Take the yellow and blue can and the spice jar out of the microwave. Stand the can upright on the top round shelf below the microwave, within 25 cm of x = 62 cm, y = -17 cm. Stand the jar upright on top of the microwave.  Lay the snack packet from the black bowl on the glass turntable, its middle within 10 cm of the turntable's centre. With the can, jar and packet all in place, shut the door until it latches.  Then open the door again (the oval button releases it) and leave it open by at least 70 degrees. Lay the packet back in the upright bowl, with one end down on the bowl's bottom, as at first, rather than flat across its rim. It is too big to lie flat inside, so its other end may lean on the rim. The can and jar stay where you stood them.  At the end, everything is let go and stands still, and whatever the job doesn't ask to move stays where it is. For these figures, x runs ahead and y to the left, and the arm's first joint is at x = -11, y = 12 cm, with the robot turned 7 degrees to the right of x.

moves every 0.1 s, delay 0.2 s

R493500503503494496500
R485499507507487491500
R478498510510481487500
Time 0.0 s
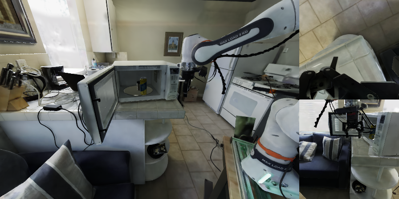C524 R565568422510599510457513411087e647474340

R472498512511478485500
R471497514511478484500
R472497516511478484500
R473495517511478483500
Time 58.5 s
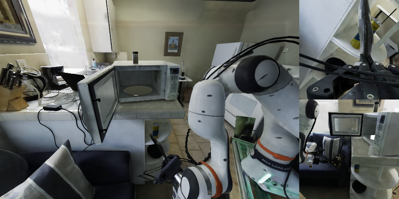C524 R526642367473526593579452537003e575515343

R508416499495510528498
R507420498494509528498
R506423500494509529498
R505426502494509529498
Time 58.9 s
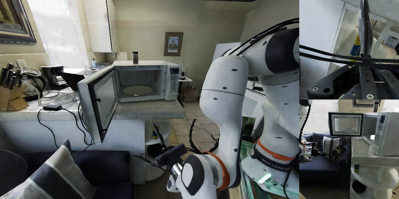C524 R524620366475524594592477531003e586501341

R503430504493508529498
R502434504493507529498
R501437506494507529498
R500439507494506530498
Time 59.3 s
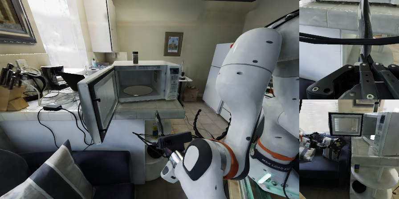C524 R520601365475524594597505525003e598490339

R498443507494506530498
R497446508494505530498
R496448509494505530498
R495449509494505530498
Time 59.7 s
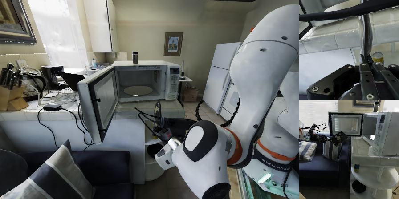C524 R515585366472523593592534519003e608483338

R493453513495504529498
R492458517495504528498
R491465525495503526498
R491471531494502524498
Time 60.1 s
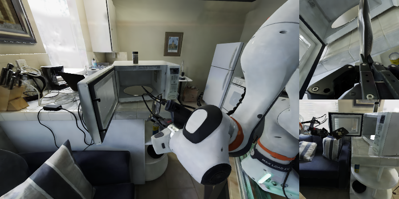C524 R510573369469521593580558513003e615480337

R491478539494502523498
R492482544494501522498
R492485545494501521498
R494489546494501519498
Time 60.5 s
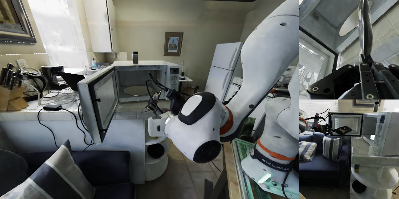C524 R506566379466520592566575508003e619479338

R495492547494501518498
R495493547494501517498
R497494536496500514498
R496495536496500513498
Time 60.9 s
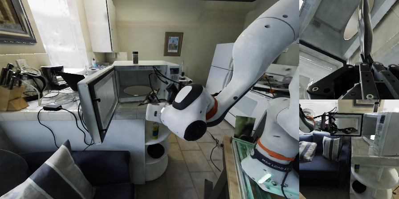C524 R502565393463520591552585502003e620478341

R495496537495500514498
R493497543494500515498
R494498537495501513498
R493500539495501513498
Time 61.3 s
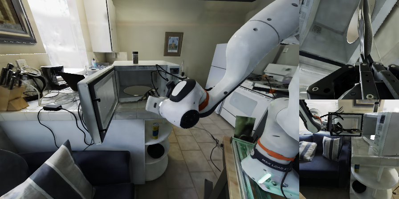C524 R500565404460520589542591498003e620479344

R491502539495501513498
R489502543494500515498
R490502537495500512498
R489503539495500512498
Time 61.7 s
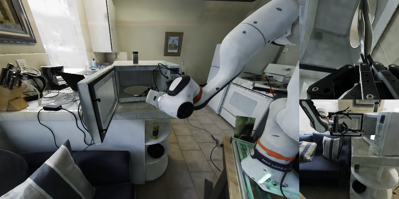C524 R499564416458520589532595494003e619479348

R488503540494500513498
R486503543494500514498
R488502536495500512498
R485503537496501510498
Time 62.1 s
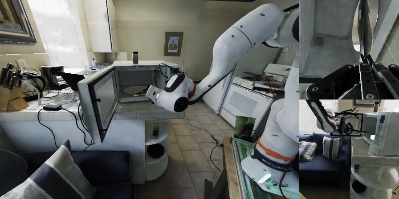C524 R496565428455520587522597489003e616481353

R482504538496500509498
R479505542496500509498
R481505536497500507498
R479507538498500506498
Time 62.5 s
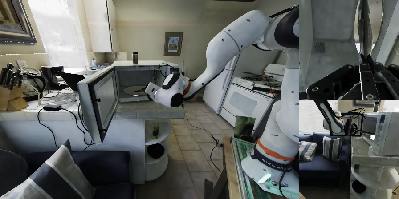C524 R493566439454520587514598485003e613484358

R476507538498500505498
R473508541499500504498
R476506534499500503498
R477508533
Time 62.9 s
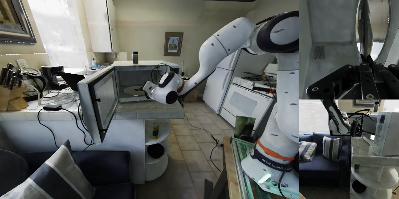C524 R488568451454520586512598484003e608488364

R477509530
R481507522
R483510520
R486512516
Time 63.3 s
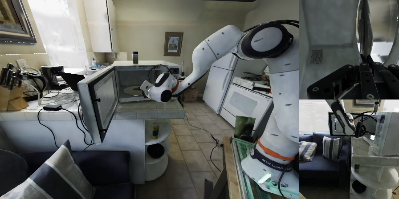C524 R483570460454520586510598483003e604493370

R487512515
R489511513
R490510510
R492509508
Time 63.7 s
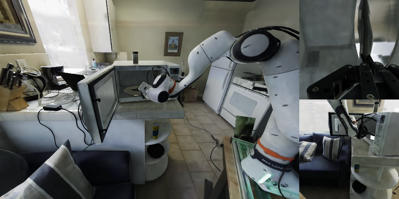C524 R481574464454520586510598483003e601497373

R493508506
R494507505e491508501
R494506504e492507500
R494505503
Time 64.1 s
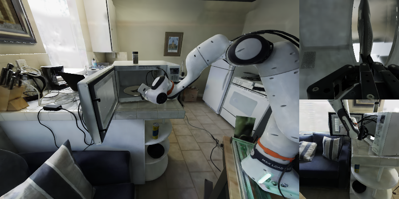C524 R480577466454520586511598483003e599499375

R494505500
R495505499
R496504498
R496504498499500503498
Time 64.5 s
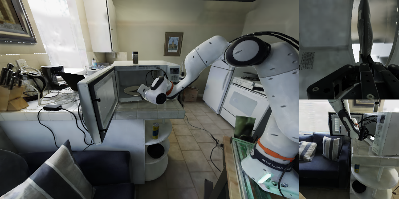C524 R479578467454519586512598484003e598500375

R496503498499500503498
R496503498499500503498
R497503498
R498503498
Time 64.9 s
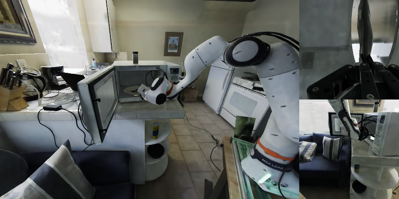C524 R479578467453519586511598484003e598501375

R499503498
R499503498
R500503499
R500502499
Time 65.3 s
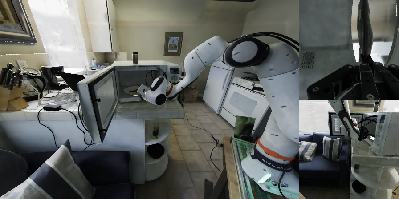C524 R478578467453519586509598484003e597501375

R501502499
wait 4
R501500500500501500524
R502500500500501500524
R502500500500501500521
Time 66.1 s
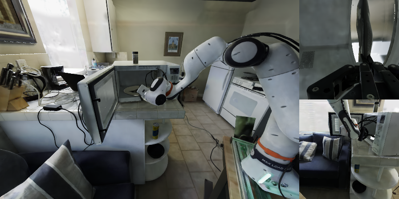C524 R478579466453519586509598483004e597501375

R502495501501501500512
R501491502
R502493502
R502493502
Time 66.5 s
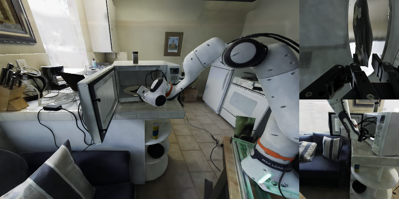C524 R478581466453520586509598483027e596502375

R502493502
R502493501
R502495501
R502498500
hold
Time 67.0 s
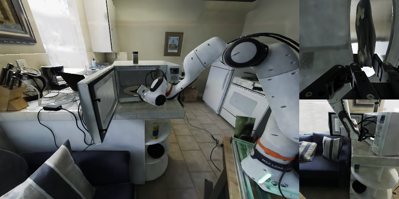C524 R478579466453519586508598483027e596501375

R505503493
R509504486
R513503477
R516500470
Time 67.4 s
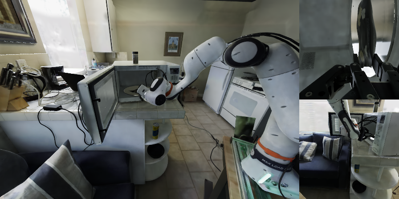C524 R478579466454519587509598483027e597500374

R520496462
R523493456
R526491452
R523492460
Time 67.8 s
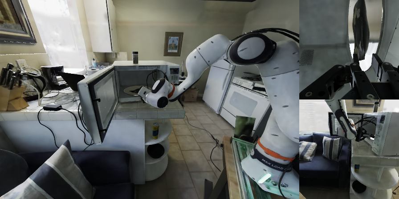C524 R482579458454519587511598484027e599497371

R518492458
R512493456
R507493451
R504495458499499502500
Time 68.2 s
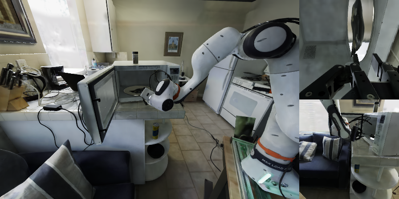C524 R486578447454519587511598484027e603491366

R500495458499499502494
R496495458499499501494
R493495455
R493496462
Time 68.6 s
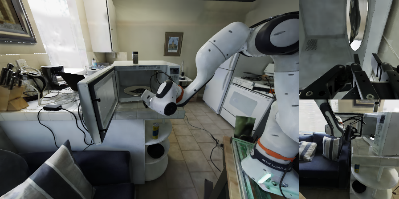C524 R487577433453520586510598483020e605488360

R492496460
R491496460
R490495456
R491495463
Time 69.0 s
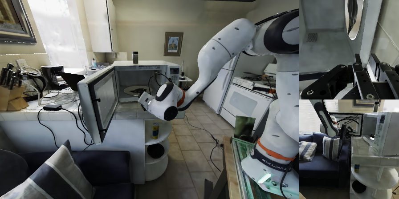C524 R484576421453520586510598482020e605487356

R490495461501499500494
R490495460501498500494
R489495456
R490496463
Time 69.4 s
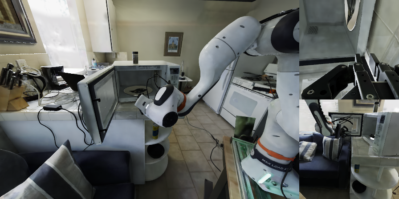C524 R482575411453520586510598483016e604487354

R490496462
R489497460
R487497456
R487498463
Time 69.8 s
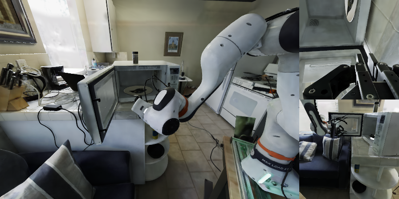C524 R479574397452520585511598483014e603487350

R484498462499499501494
R482499461499499501494
R479499457
R480501464
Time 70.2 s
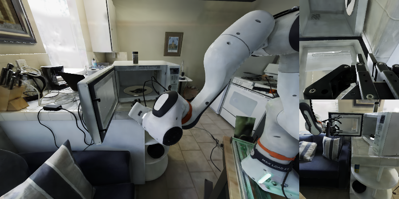C524 R478573385451520585510598484008e602487347

R479502462
R479502461
R477502457
R479502463
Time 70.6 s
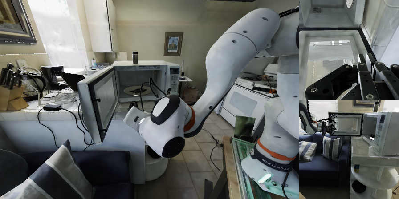C524 R475572374450519585510598484008e600488344

R478503461498500500494
R477503460498500500494
R475502457498500500495
R477502463
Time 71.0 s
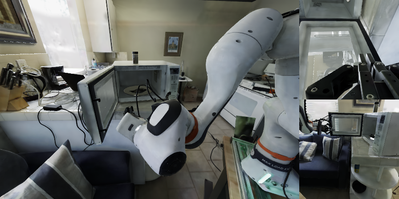C524 R472571362450520584511598484002e597491341

R474503463
R470504463
R466504460
R469505466e473526484
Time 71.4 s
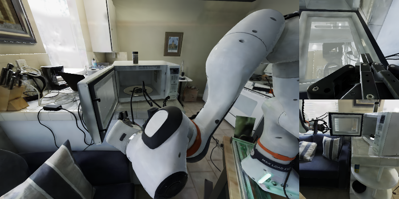C524 R468570350449520584511598484002e593494338

R466505466e472529483
R462505467
R458503466
R463505473
